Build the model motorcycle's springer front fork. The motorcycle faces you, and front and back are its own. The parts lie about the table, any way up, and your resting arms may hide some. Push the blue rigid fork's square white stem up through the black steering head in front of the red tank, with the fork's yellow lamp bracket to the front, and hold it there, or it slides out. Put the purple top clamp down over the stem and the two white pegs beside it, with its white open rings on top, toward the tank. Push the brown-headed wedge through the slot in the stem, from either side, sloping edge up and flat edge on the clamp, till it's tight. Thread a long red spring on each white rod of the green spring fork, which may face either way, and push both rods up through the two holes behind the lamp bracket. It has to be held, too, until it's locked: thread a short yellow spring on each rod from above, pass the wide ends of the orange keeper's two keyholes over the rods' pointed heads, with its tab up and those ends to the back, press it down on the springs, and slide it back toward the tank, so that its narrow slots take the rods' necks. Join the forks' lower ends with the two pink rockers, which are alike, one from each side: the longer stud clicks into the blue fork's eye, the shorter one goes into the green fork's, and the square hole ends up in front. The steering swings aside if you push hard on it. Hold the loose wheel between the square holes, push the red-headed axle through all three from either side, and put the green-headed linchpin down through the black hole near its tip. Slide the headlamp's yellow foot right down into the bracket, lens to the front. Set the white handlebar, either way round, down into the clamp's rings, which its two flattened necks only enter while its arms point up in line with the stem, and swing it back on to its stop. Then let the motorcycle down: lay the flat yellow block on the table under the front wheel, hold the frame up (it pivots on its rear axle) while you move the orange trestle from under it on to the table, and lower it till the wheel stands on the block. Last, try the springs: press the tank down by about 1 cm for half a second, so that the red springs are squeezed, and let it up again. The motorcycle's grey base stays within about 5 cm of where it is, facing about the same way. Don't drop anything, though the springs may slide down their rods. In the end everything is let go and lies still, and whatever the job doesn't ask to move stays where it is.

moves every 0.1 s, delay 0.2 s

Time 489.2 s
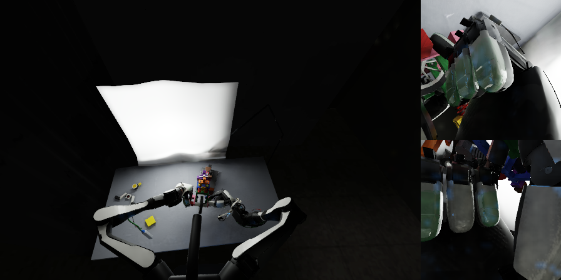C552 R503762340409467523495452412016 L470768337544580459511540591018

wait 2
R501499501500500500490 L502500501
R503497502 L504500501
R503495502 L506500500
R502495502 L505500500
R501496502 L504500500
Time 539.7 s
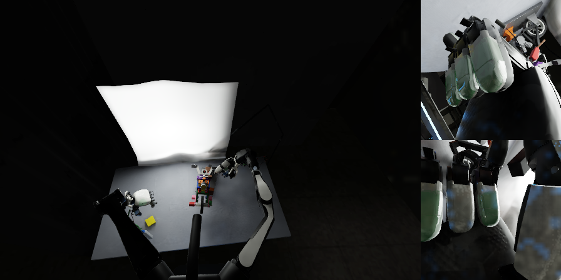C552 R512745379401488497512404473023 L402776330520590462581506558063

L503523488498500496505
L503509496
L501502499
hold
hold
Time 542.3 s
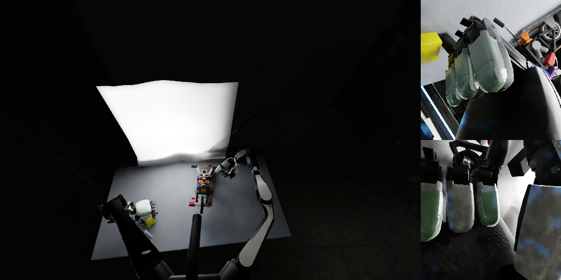C552 R512745379401488497512404473023 L403796322526588460583501556050

L505502502
L504502502
L504502502
L504502502
R507507494500497497500 L501490500501500499490
R513514488500495493500 L498477499500501500490
R522522481499492489500 L514463504501509502490
R529526476498490487500 L530454512505517504490
R535527473497489485500 L541456518510520503490
R538527471497488485500 L538463520512520503490
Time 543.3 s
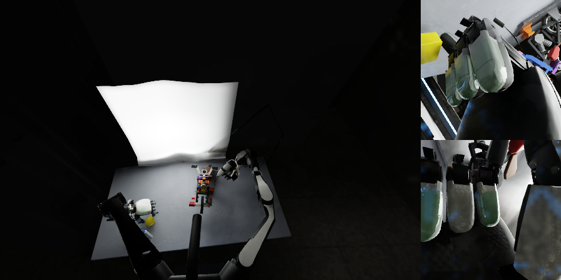C552 R518751375401498489504404473023 L406788322522588459587502549050

R544524466497485484500 L537470522514518502490
R549523462497483483500 L536474525516517501490
R549515456497479485500 L541477529516516500490
R548508450497476486500 L547478532517516498490
R519495450501472497508 L553476534517516497490
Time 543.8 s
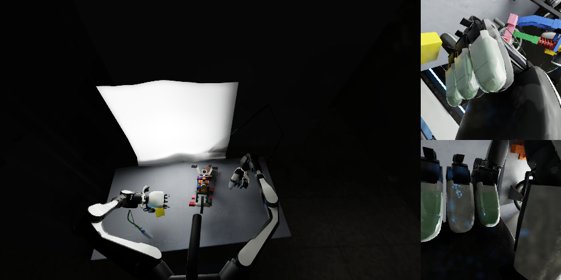C552 R538764359411525463484405475023 L425773332507596472598498520050

R492484451505469507508 L558474532515516497490
R465478456507469515511 L557471531516515498490
R451476459507470519510 L556468528516513498490
R451478464507474518511 L546470521513510498490
R456481467507476516509 L537472516511507498490
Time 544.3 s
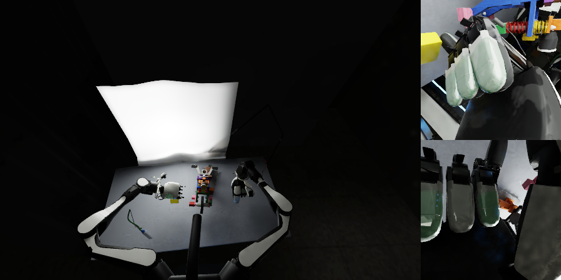C552 R539760336438527426502406465028 L449761348506600496600494495050

R463484470507477513510 L524480510508504498490
R465485470507478512509 L515486506505503499490
R468488472508477511510 L507494501
R471489472508477510509 L503498500
R476492475509478508509 L502500499
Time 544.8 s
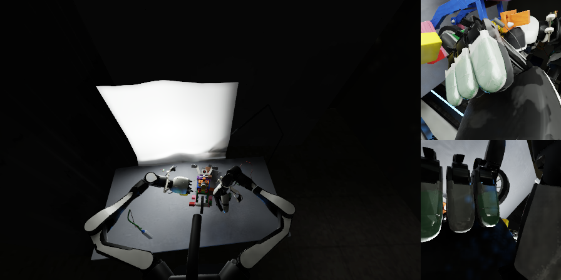C552 R520752322465524409539416462035 L462751354508599509599493486050

R479494477509478507508 L502500499
R482497479510479506509
R484499481511479505508
R486501484511479504509
R487502486511479503508
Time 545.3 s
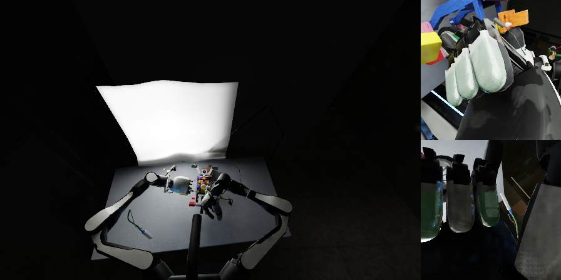C552 R509749311495536407562428469041 L462750354508599509599493486049

R487504489514476503510
R486506491517474503509
R485508495520472502510
R485510499521471502509
R482510504522471501510
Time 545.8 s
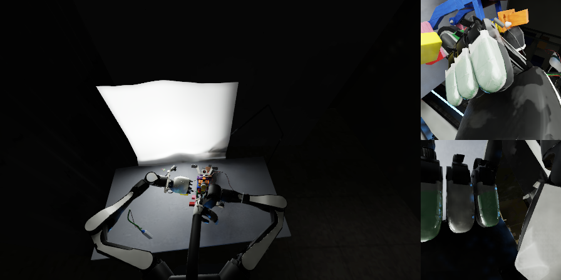C552 R504752307527558424575438479047 L462750354508599509599493486049

R480509508523472501509
R478507511523474501510
R476505512522476501509
R473503514522477502510
R470501514522478503509
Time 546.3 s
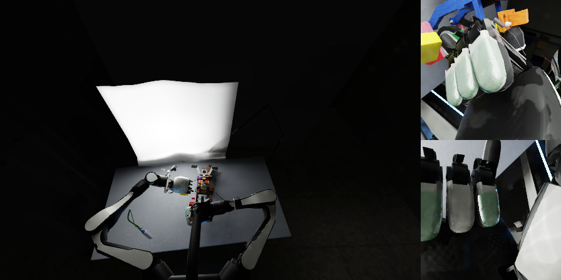C552 R494755314550582472583446491054 L462750354508599509599493486049

R467499514523480503510
R465497514524481504508
R461495514525482505508
R460494514526484506507
R461494511527487507506
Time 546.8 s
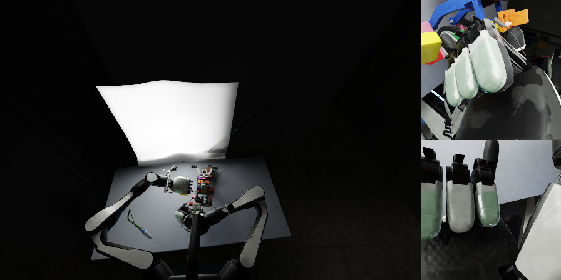C552 R478753325545585527588454497062 L462750354508599509599493486049

R464496508526489508505
R471499503524492508500
R477502502522495510500
R487507500521498510500
R495512500520499509500
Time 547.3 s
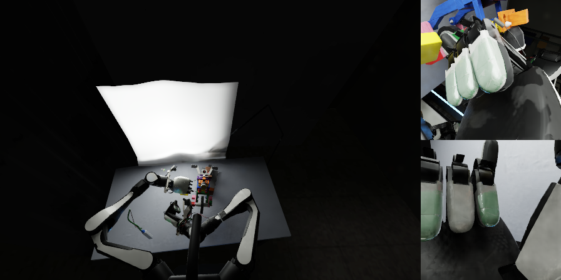C552 R460747333523565573595471495064 L462750354508599509599493486049

R503518500515500506500
R507522501511500503500
R508519506507500501500
R508515510504501500500
R506509508
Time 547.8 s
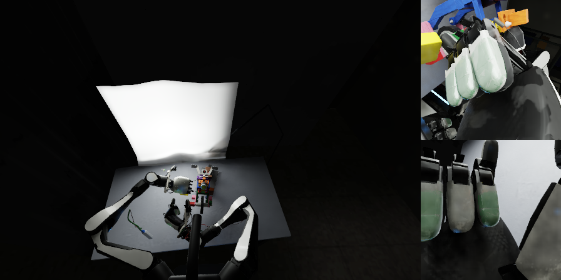C552 R459750334515543589599487490064 L462750354508599509599493486049

R504503504
hold
hold
hold
R501500509499500499500
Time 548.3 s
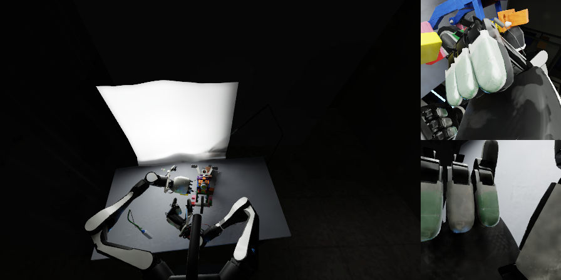C552 R460753336515541590599487489065 L462750354508599509599493486049

R501500516499501498500
R502499516
R502500514
R501503511
R502503511
R502502509
